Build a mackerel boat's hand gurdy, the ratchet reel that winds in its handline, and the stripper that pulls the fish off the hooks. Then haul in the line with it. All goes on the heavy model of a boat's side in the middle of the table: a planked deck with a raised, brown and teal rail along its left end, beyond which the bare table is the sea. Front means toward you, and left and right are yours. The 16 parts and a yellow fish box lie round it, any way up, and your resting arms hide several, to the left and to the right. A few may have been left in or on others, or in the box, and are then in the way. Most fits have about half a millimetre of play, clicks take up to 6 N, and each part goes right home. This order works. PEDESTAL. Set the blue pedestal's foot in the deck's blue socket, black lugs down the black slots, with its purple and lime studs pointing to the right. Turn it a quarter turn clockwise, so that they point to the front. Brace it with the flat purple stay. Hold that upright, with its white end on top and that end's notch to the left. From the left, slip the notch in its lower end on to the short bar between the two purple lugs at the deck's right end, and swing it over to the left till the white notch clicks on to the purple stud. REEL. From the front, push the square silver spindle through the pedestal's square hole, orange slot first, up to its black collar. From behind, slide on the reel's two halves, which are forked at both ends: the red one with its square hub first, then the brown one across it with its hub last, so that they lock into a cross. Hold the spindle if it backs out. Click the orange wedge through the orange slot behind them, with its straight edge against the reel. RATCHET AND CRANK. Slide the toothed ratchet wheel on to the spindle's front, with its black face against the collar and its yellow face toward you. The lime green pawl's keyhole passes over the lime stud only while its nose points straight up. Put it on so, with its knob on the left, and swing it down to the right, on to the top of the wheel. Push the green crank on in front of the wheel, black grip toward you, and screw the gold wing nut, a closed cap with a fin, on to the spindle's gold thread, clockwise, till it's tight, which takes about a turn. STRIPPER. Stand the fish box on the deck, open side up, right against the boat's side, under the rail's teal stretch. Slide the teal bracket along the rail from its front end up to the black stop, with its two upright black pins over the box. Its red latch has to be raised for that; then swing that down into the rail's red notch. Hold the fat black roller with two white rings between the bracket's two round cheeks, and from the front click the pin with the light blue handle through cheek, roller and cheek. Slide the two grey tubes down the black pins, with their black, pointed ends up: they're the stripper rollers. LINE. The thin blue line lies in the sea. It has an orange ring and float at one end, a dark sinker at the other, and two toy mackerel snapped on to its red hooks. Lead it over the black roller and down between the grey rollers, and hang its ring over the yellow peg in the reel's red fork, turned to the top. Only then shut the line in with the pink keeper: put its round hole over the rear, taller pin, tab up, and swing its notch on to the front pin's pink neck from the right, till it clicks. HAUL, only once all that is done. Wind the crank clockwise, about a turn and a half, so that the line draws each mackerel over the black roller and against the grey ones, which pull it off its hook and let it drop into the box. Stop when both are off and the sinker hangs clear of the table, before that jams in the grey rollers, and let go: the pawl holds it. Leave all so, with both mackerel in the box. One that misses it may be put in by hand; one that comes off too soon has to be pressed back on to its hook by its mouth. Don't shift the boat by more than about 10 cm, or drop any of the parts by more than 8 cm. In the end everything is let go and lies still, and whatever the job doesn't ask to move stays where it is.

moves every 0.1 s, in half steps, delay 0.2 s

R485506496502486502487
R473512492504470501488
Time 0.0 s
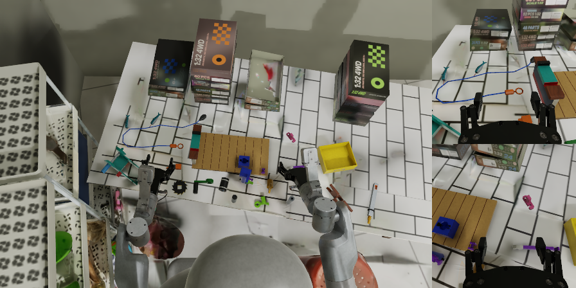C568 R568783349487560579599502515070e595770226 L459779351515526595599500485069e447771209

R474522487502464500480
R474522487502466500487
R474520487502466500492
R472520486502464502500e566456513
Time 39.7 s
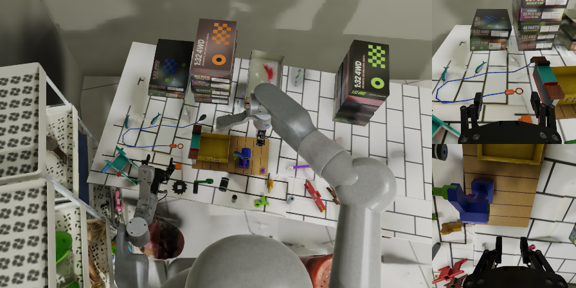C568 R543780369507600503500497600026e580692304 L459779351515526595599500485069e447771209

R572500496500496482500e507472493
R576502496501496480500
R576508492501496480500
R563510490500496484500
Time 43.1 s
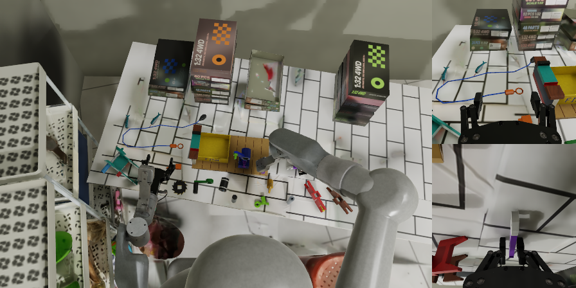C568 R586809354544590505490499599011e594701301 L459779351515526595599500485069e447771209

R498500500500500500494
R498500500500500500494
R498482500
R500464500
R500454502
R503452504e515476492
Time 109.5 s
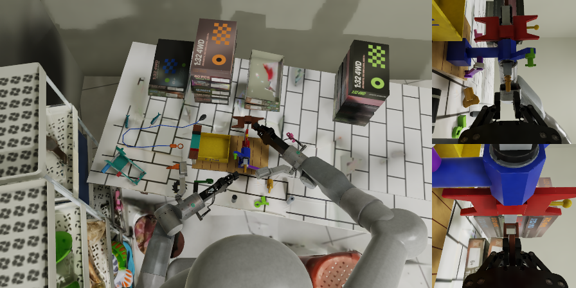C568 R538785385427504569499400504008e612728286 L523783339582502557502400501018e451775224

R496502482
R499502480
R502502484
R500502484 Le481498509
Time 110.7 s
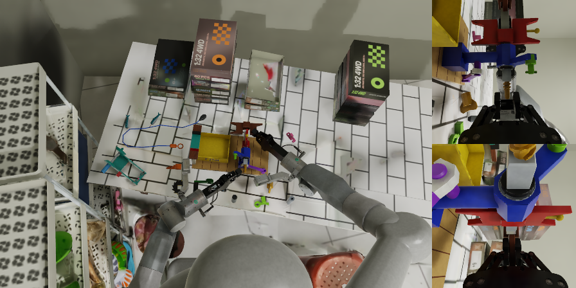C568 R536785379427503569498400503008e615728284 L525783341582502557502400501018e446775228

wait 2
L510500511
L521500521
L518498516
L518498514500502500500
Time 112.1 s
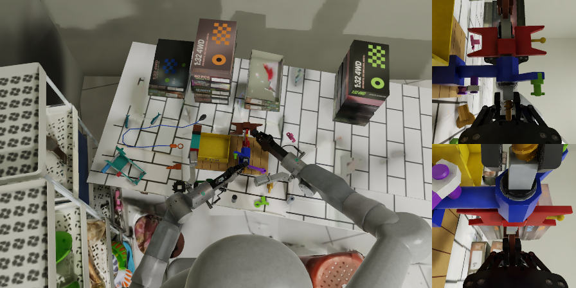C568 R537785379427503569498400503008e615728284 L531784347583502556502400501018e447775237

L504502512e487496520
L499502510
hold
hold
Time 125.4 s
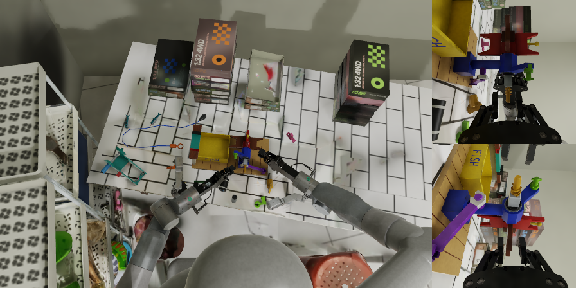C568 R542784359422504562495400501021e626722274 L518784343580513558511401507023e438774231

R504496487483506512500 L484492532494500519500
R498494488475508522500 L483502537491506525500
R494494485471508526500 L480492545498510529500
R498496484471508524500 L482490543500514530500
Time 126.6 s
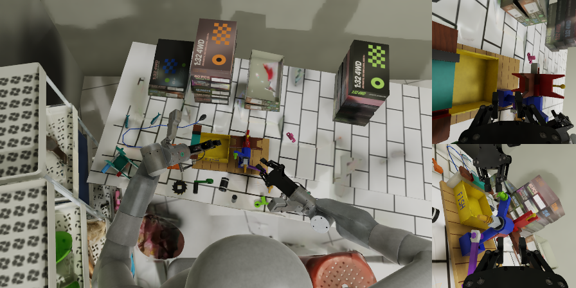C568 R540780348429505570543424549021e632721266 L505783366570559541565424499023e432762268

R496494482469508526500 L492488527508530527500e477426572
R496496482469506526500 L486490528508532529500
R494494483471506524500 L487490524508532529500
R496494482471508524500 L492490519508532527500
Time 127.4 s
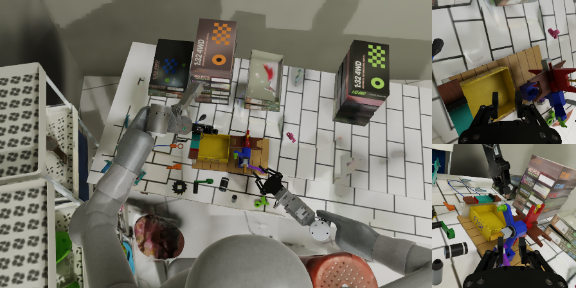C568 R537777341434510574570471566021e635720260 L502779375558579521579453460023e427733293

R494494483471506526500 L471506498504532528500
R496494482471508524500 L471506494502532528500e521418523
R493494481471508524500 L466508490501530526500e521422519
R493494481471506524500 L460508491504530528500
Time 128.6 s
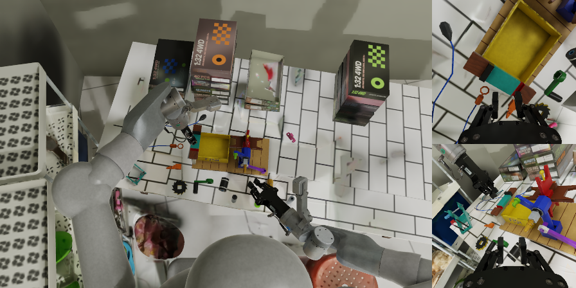C568 R533773329436523574572552546021e638718253 L484784368520598501545491411023e433698302

R491494479471506526500 L451520466499532526500
R493494481471506524500 L457520463499532524500
R493494481471506524500 L457520463499532522500
R494492483471506524500 L453520464499530522500
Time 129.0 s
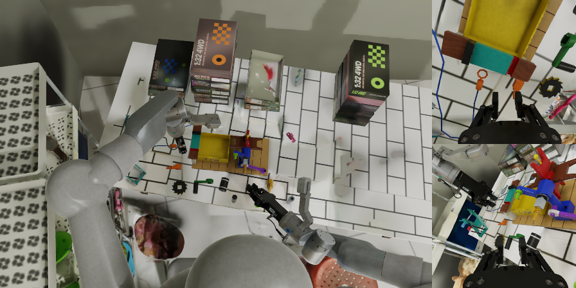C568 R531772325436526572562573529021e639717251 L475788362504600498524497403023e433693301

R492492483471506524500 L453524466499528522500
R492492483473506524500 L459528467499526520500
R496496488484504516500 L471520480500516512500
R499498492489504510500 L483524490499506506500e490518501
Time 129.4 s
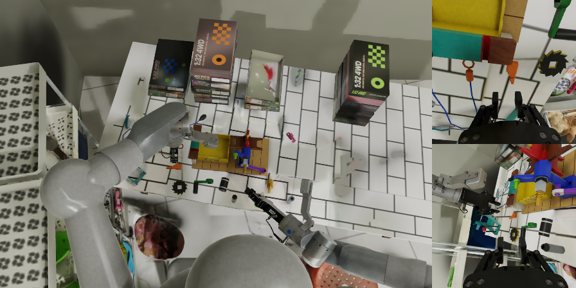C568 R529770322434530569548587509021e640716249 L468792356490600499502499400023e432690301

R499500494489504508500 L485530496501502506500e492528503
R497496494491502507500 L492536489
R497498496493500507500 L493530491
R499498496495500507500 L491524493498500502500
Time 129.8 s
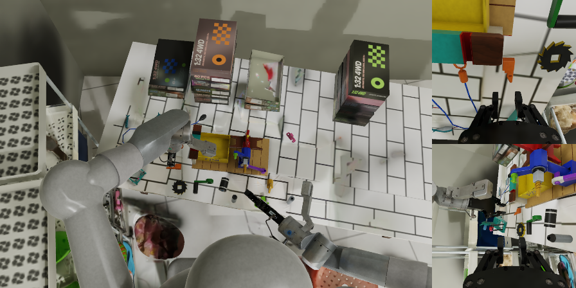C568 R529769320434531568542591500021e640716248 L466796354486599501496500400023e431692301

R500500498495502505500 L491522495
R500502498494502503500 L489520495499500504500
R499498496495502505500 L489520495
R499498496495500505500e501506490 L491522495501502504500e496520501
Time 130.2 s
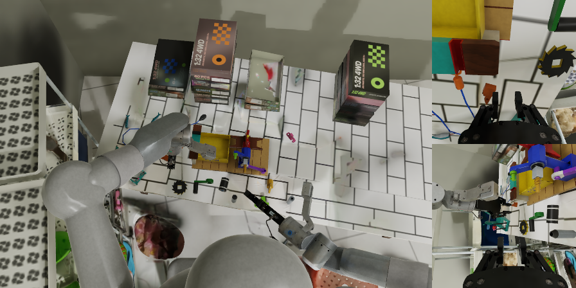C568 R528769319433531568538592496021e640716247 L465799354486599500495500400023e431694301

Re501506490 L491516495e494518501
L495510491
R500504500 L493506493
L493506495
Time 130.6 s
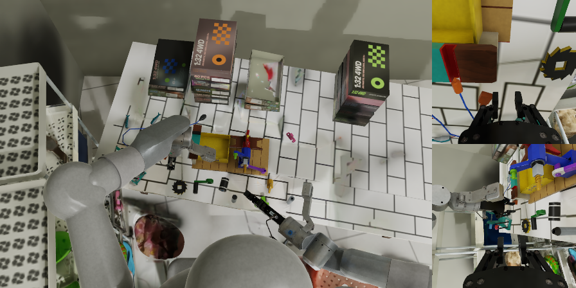C568 R528769319432531567536593494021e640716246 L465802354485599501493500400023e431696301

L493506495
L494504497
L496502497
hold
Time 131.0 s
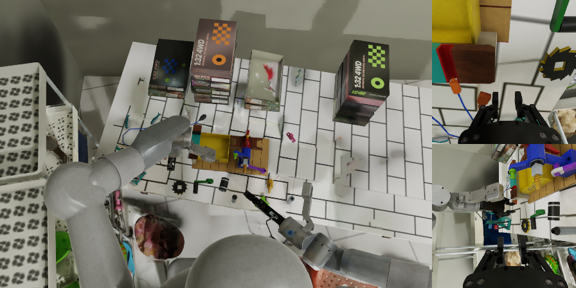C568 R528769319432531567536593493021e640716246 L465802353485599501494500400023e431697301

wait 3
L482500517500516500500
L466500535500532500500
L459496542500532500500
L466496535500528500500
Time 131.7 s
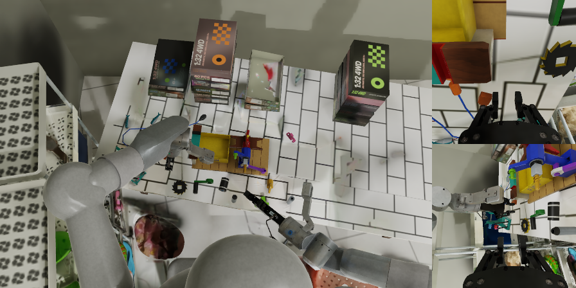C568 R528769319432531567536593493021e640716246 L463803355484599502485499401023e430697301

L473496528502522500500
L486496516502512500500
L488496516502510500500e490512497
L488496518502512500500e490514497
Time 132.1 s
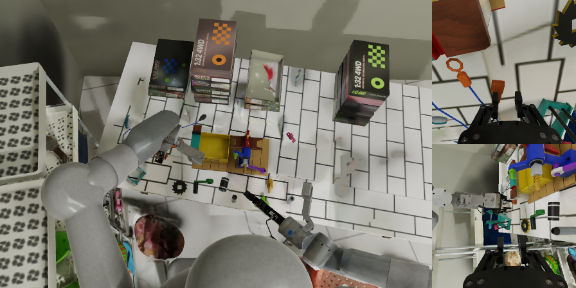C568 R528769319432531567536593493021e640716246 L457803360485599504467499406023e430696301

L492500513500510498500
L493500511500510500500
L491498511500510500500
L491500511500510500500
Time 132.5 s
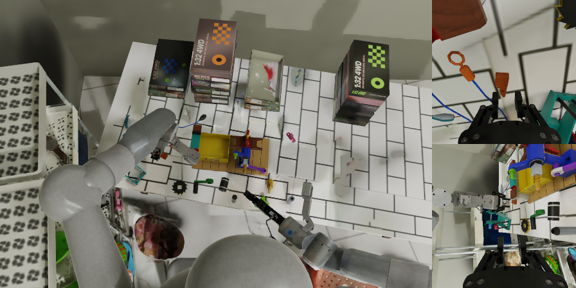C568 R528769319432531567536593493021e640716246 L454802363485599506460500408023e428698300

L490500513500510500500
L495500507
hold
hold
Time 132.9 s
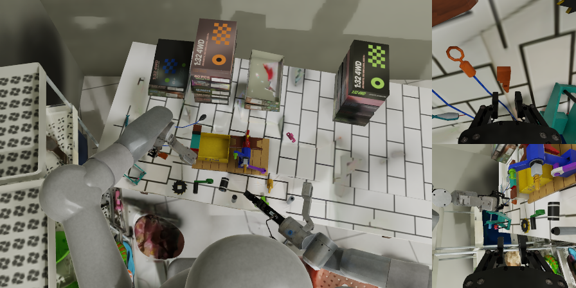C568 R528769319432531567536593493021e640716246 L452802365486599507454499411023e428698300

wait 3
L503516504
L503534504
L502540498
L499534496
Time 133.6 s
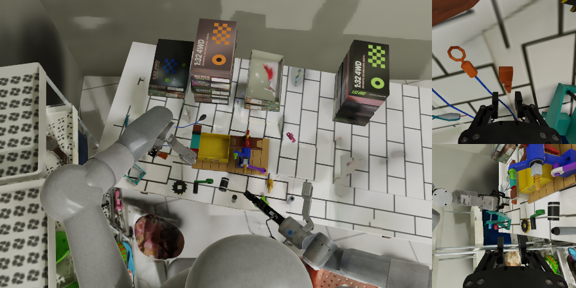C568 R528769319432531567536593493021e640716246 L452804366486599507453500412023e429699300

L500518498500502500483
L500508500500502500483e492514497
L516476496500500500489e489496495
L529450488500498498492
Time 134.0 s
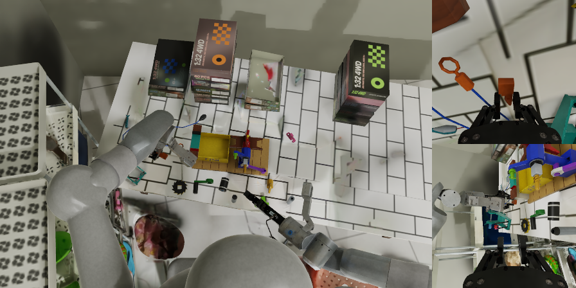C568 R528769319432531567536593493021e640716246 L452809366485599508452500412016e430702301

L537432493502500498492
L536430495502500500492
L522456497
L510482503
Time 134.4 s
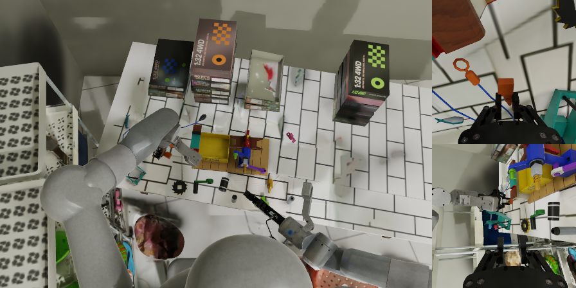C568 R528769319432531567536593493021e640716246 L457800364485599507453499412015e428699300

L502496500
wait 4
R481508521 L521480489497494494490
R461518540 L541464474497490490490
R455514544 L543460478499492490490
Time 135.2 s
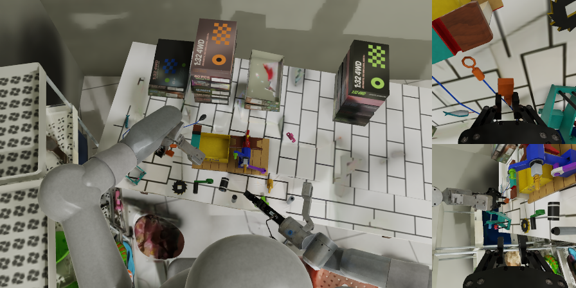C568 R528770319433531567536593493021e640717247 L460796363486599507454500411015e428696300

R455514544 L543462476497492492490
R452516549 L547462472497488490490e505466495
R455514544e465550537 L547464474499490490490e507464495
R456514546e462550531 L541468476499492494490
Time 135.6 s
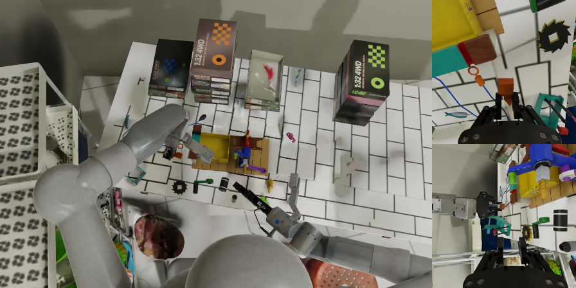C568 R519773328433532567536593493021e634726257 L469789357492600503461500408015e427692299

R454522547 L551474471497490492490
R457518542 L549478473497492490490
R475508522 L553486471496490488490
R493500507 L554494469498488488490
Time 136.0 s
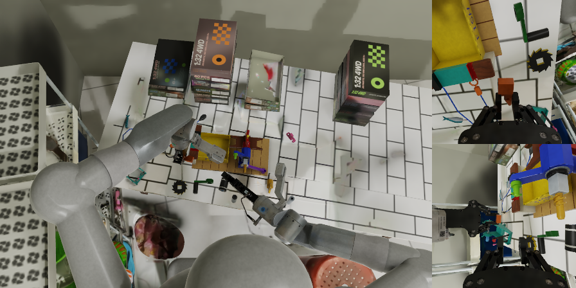C568 R510777337433531567536593493021e627734264 L478783352498600501468500405015e428687298

Re499512490 L550498469499490490490e506494501
Re498514488 L528502480497496494490e508490501
L518500487500498498490
L524502487499494496490
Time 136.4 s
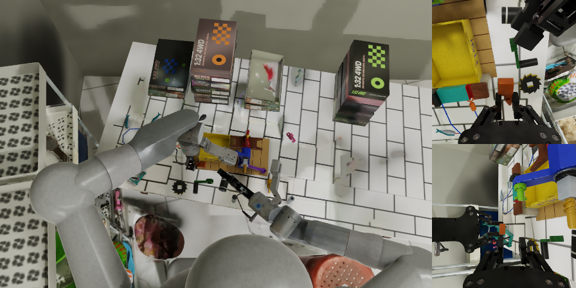C568 R508777339432531567536593493021e625737266 L488781346506600499476501403015e428687298

L528502484497496494490
L522506485497498496490
L518506487500496498490
L517504490500498498490
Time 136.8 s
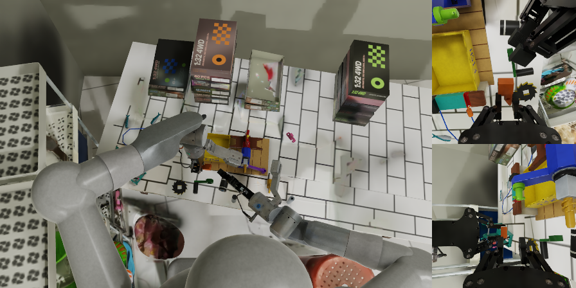C568 R508778339432531567536593493021e625738265 L492781343509600498479500402015e429687299

Re499512490 L515504490497498496490
Re498514488 L515504490
L515504490500498498490
L511502492
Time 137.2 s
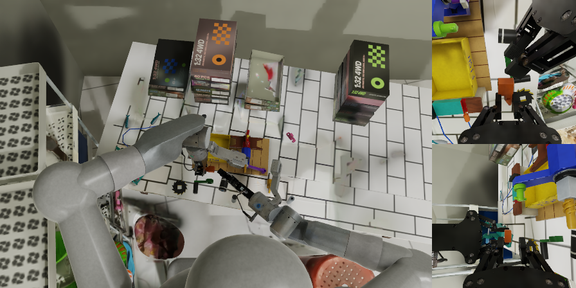C568 R508778339432531567536593493021e625739264 L495781341510599498481500402015e429688299

L505502495
L502502500
hold
hold
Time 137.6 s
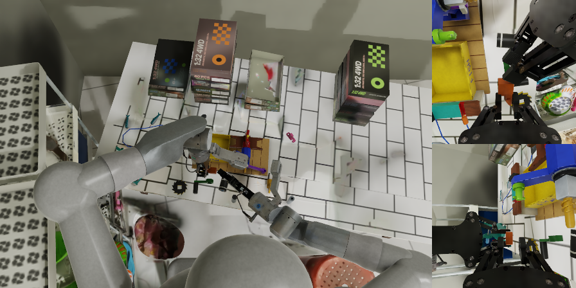C568 R509778339432531567536593493021e625739264 L497781340511599498482500402015e429688299

hold
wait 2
R491504509
R484506516
R482504517
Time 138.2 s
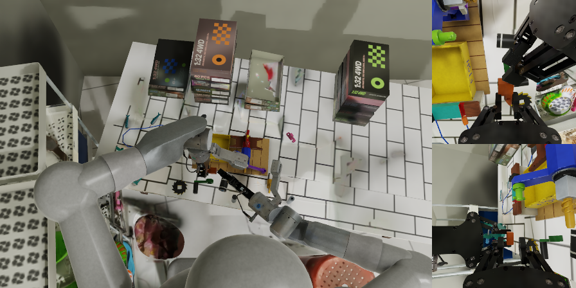C568 R508778339433531567536593493021e624740264 L497782340511599498482500402015e429688299

R489500512
R491500509
R491502509502500502500e490516497
R489502510e488518498
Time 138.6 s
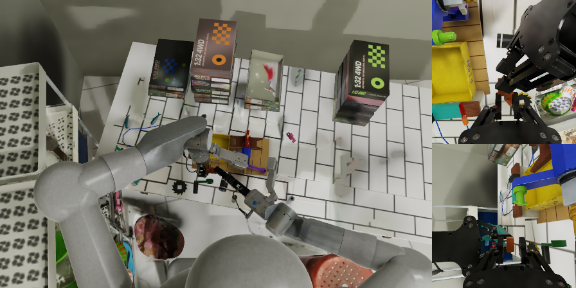C568 R506779342432531567536593493021e622742266 L497782340511599498482500402015e429688299

R489506510
R489504510
R493502507
R497500504500500502478
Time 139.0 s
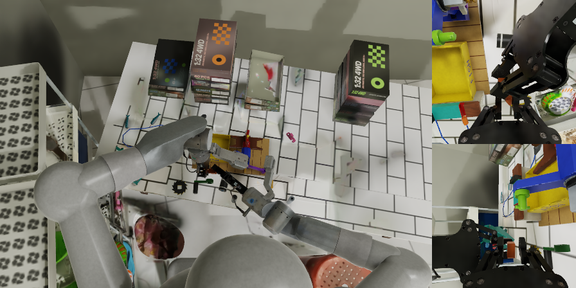C568 R504780344432530567535593494021e620744266 L497782340511599498482500402015e429688299

R498498502500500502478
R500498500500500500488
R500498500500500500490
R500498500500500500490
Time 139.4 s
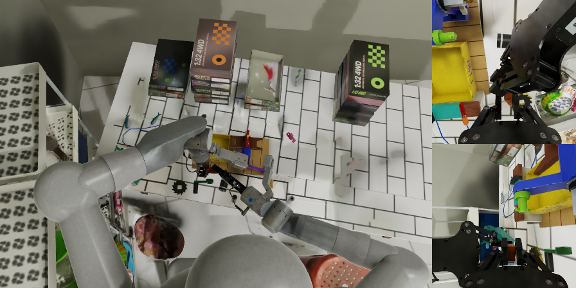C568 R503780344432530567535594494010e619745266 L497782340511599498482500402015e429688299

R500498500500500500490
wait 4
L500500500500500498514
L500502500500500498510
L500502498500498500507
hold
